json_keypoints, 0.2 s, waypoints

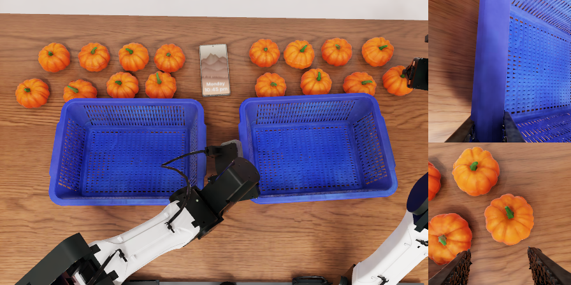R 507 -456 141, 58 -3 -82, -9 -100 -3, 43. L 268 -49 92, 53 -45 -72, 6 -83 56, 17. Camera 46 35 896, 35 -1 -94, 1 -100 1
{"right": {"points": [437.7, -452.7, 239.0, 509.7, -425.2, 141.8, 503.9, -487.4, 140.1]}, "left": {"points": [204.4, 5.0, 179.2, 268.7, -64.1, 102.8, 266.4, -33.6, 82.2]}}

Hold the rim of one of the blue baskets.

{"right": {"points": [474.5, -482.2, 203.5, 540.0, -448.0, 105.1, 548.7, -501.4, 107.2]}, "left": {"points": [204.2, 5.4, 176.1, 267.4, -55.9, 94.0, 266.1, -39.2, 83.0]}}
